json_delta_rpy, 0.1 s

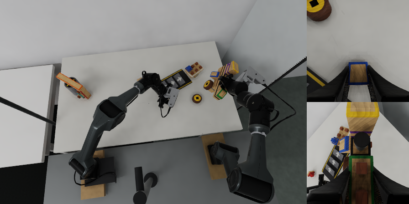R 280 -348 208, 58 10 -81, -47 -77 -43, 31. L 297 -118 23, -23 -45 -86, -88 47 -1, 31. Camera -46 -5 908, 37 -2 -93, -9 -100 -2

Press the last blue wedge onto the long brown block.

{"right": {"position": {"x": 0.4, "y": 2.2, "z": 0.4}, "rotation": {"roll": 0.6, "pitch": -0.2, "yaw": 0.0}, "grip": 0.00}, "left": {"position": {"x": 0.5, "y": 0.4, "z": 3.9}, "rotation": {"roll": -0.1, "pitch": 0.0, "yaw": -0.1}, "grip": 0.00}}
